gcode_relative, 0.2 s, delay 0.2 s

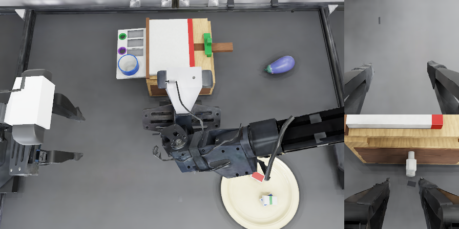R 97 -3 101, 69 3 -72, 2 -100 -2, 31. L -3 179 206, 0 -58 -82, -100 0 0, 59. Camera -116 8 679, 30 1 -95, -1 -100 -1

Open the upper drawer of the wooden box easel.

T1 G91 G1 X0.3 Y-0.4 Z-0.6 A0.0 B0.0 C0.0 S30.4
T2 G91 G1 X0.0 Y0.0 Z0.0 A0.0 B0.0 C0.0 S58.9
